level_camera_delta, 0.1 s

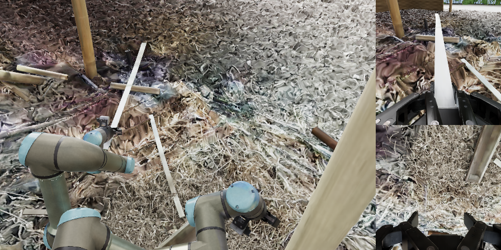R 239 939 569, 34 86 37, -75 1 66, 88. L -391 1173 1211, 9 56 82, 99 0 -10, 33. Camera 1352, 0 69 73, 100 0 0

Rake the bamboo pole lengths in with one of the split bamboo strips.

L502455517506500499467
